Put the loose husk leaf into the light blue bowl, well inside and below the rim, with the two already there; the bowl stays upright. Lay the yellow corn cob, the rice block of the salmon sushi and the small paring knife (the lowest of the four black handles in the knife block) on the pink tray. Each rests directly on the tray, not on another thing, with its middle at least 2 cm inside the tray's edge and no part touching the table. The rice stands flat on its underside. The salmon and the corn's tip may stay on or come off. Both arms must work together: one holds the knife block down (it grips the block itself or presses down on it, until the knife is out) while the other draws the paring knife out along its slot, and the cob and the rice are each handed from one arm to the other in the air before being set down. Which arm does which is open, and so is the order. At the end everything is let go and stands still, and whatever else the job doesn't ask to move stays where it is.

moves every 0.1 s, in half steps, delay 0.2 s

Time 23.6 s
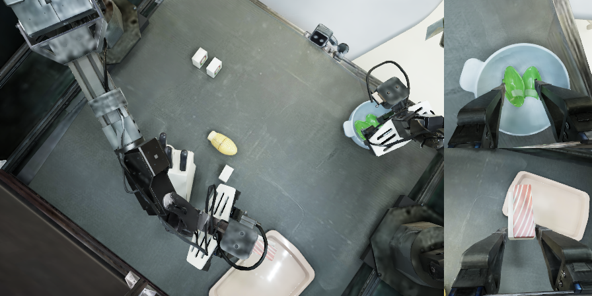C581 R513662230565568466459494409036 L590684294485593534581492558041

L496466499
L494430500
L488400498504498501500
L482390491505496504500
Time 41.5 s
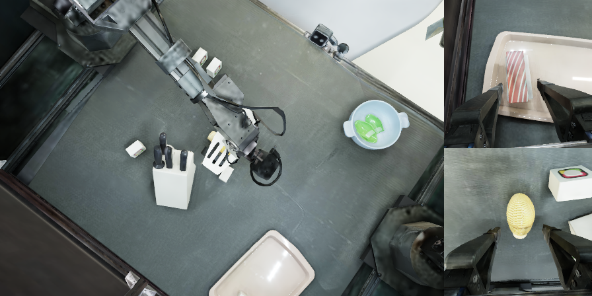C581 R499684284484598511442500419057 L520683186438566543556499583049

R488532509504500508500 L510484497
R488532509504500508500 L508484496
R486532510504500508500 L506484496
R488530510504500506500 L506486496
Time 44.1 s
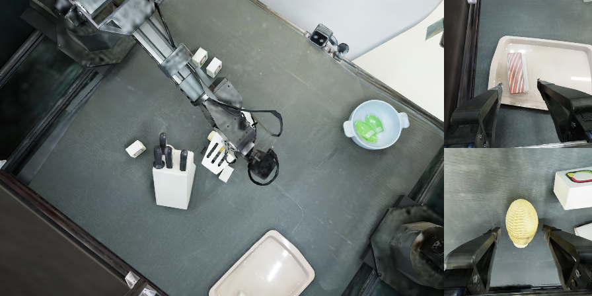C581 R498688285484598511441500419057 L522676184438566543556498583049

R489518507502500505500
R489518507504500506500
R489518507504500508500
R489518507504500508500
R492518505
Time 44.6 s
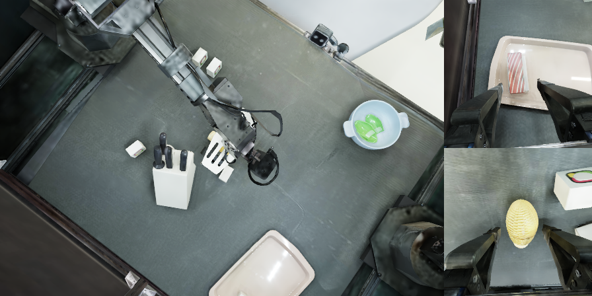C581 R498688285484598512441500419057 L522676184438566543556498583049

R492518505
R492518504
R492518504
R497518501
R501518498
R501518498
R497516501
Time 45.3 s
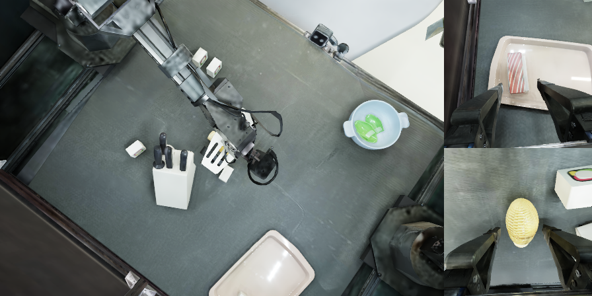C581 R498689285483598512441500419057 L522676184438566543556498583049

R497516503501498504466 L495486519500498489500
R497516503501498504466 L488468538502498477500
R497516503501498504478 L480456561500502470500
R495516502501500504490 L475456576498506465500
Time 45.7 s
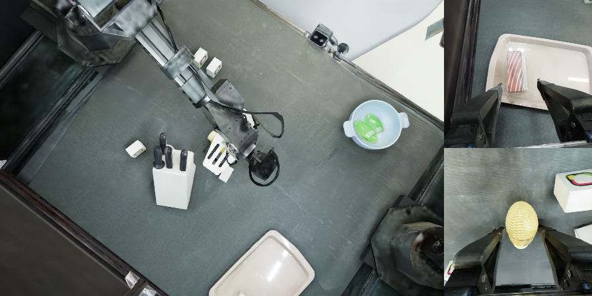C581 R498689285483598512442500419034 L522675187444570543551489585049

R495516502501500503490 L482468555496506477500
R494516504502500505490 L481468553496506477500
R494516504 L481464557498502470500
R494516504 L480468548497504478500
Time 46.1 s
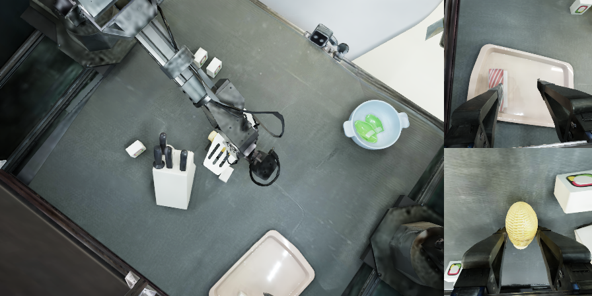C581 R499689285483598512442500419034 L520671196457578544549479585049

R495486502 L480470556495506479500
R495456502 L481470557498502471500
R497452503 L482472549497504478500
R519446494490494503490 L480476561499506474500
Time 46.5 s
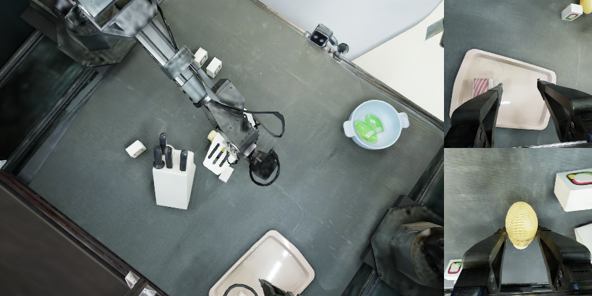C581 R498685285481597513441500419034 L516666207473585545542468585049

R538444488484490503490 L478478567501502467500
R534460493488490504490 L483484553501504475500
R544466490483488505490 L484482551500506477500
R555468484478488507490 L482478551501502475500
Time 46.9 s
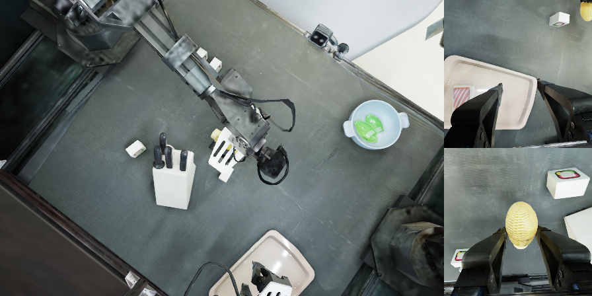C581 R504677284480598506446494416034 L514663217489588547536459584049

R557474484478488509490 L482478549501502475500
R558480481474484512490 L481476565500504470500
R558478468470482513490 L478472573501502467500
R537490473480488510490 L485478554500504477500
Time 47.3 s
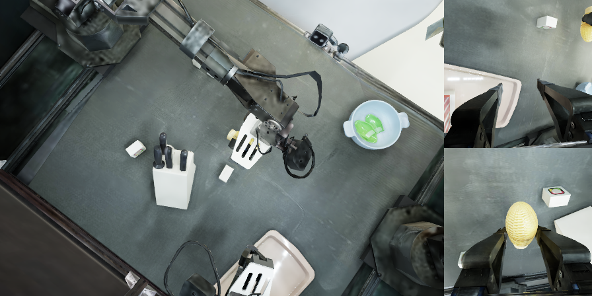C581 R513670282478597492452483414034 L511660224503588548527453584049

R522488461477488511490 L483474558501504475500
R518482445473484511490 L479468563503502469500
R513490454480488510490 L485472552502504477500
R500488447480488510490 L485470558503504480500
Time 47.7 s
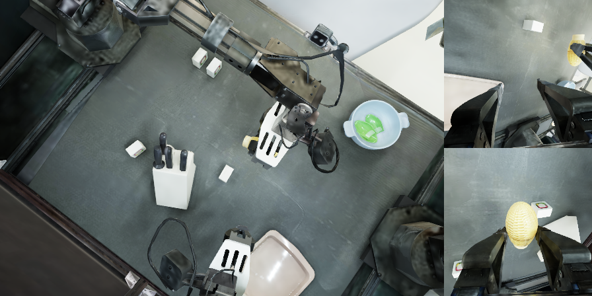C581 R519665274476594474462466414034 L508656235522584550514447583049

R493484438477486511490 L482468562503502475500
R493484438477486511490 L486470557503502475500
R489488441478488509490 L488476555503504480500
R487492442480490508490 L489478547502504484500
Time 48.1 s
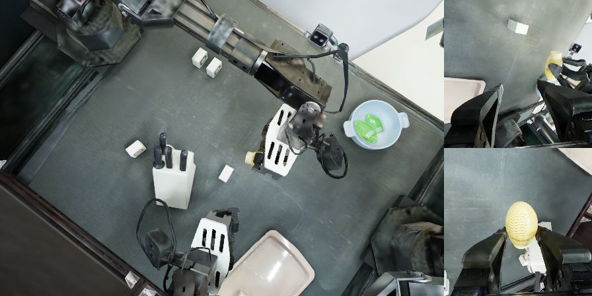C581 R519661267475589462470456415034 L506653242535579551505444583049

R484492445483492507490 L489480541503502486500
R479494452487496508490 L493482538502502488500
R483500466491498507490 L497484526502502494500
R485510477494500506490 L500492519
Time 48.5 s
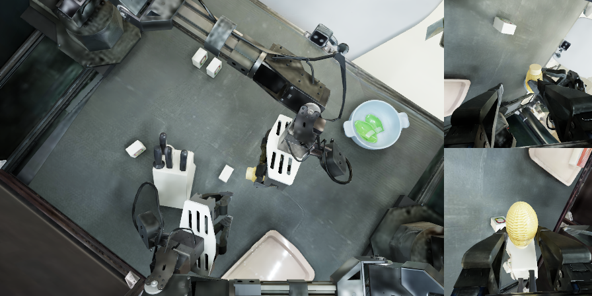C581 R519658259476585452476448418034 L504652248543573552497443582049

R489518483 L501500515
R490522488 L501506515
R488526487 L505510517
R488528487496502505490 L505510515
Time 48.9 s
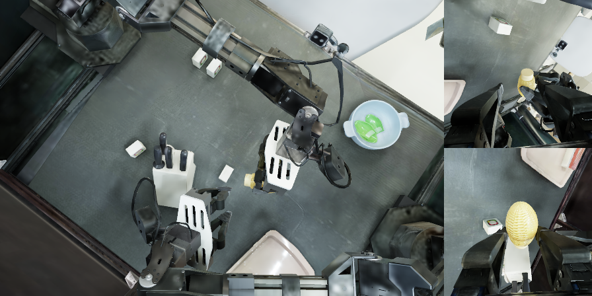C581 R519658257477584450478446419034 L504653250544572553496443582049

R486530486496502505490 L505508515501504503500
R486528486498502506490 L505504515
R487522489 L504498512
R486518491 L503494510
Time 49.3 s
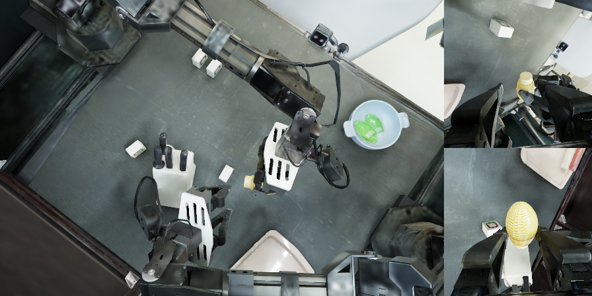C581 R519660256477583449478445420034 L504655251544572553496442582049

R486522491500502506490 L505494510
R486520491500502506490 L503494510
R486520491498502506490 L503494510
R486520491498502506490 L503494510
R488518491 L503494510
R488516491 L503494510
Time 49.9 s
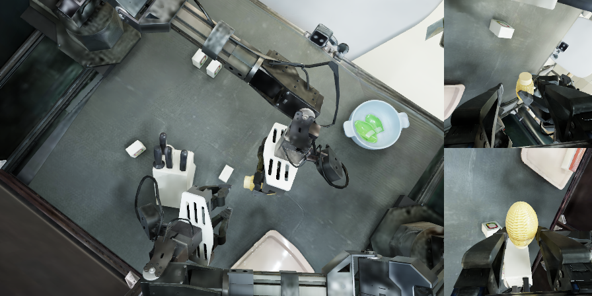C581 R518661256477583449479444420034 L504655251544572553496442582049

R488514491 L504494508
R488514491 L502494505
R488514491 L500492500
R488514491 L501492498
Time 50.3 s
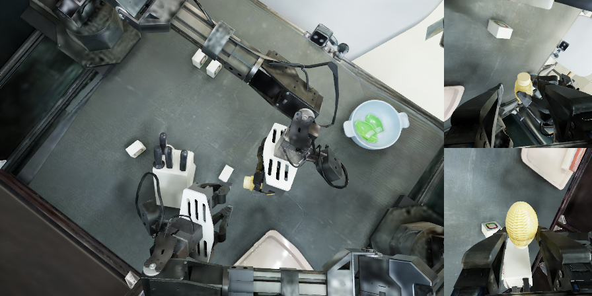C581 R518661256477583449479444420034 L505656252545572553497442582049

R488514491 L501492498
R491514495 L501492498
R491516495 L500492500
R491514495 L501492498
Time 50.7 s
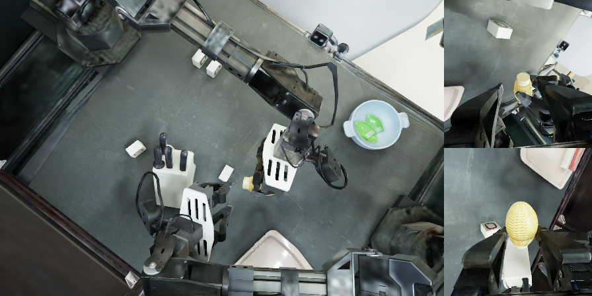C581 R517661256476582448479444420034 L505656252545572553497442582049

R493514495 L501492498
R491514495 L500490500
R491516495 L500490500
R491514495 L500490500
R491514495 L500490500
R491512495 L500490500
R491514495 L500492500
R491512495 L500492500
R495512496 L500492500
R497508497 L500494500
L500494500
L500494500
L500494500
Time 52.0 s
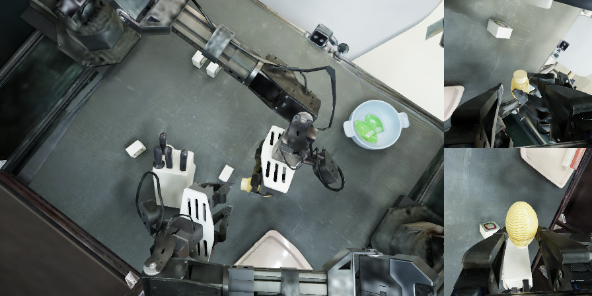C581 R517662255475582448479443420034 L505655252545572553498442582049

L514500514498502506500
L523506523496504511500
L522506523496504511500
L518512519496502505500
L515518512
L512518509
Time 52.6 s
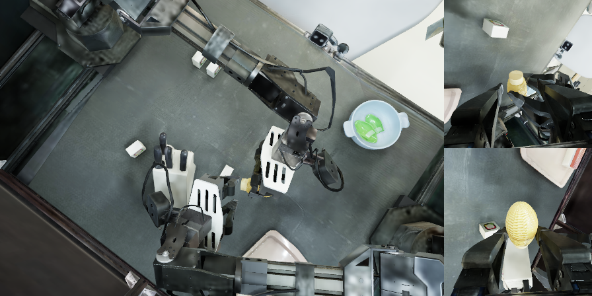C581 R517663255475582448479443420034 L508656256542575550502444583049

L511516506
L510512508
L508512507
L507512509
